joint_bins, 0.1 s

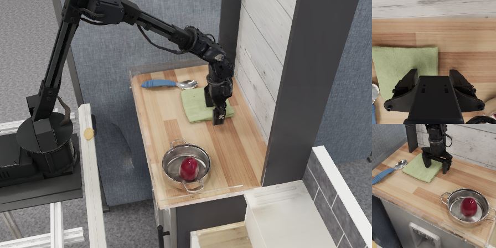R joints 10 26 12 2 48 9, 353 56 19, 2 -1 -100, -1 -100 1, 56. Camera 135 -618 702, 15 68 -72, 98 -22 0

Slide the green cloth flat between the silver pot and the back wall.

128 127 129 128 126 128 255
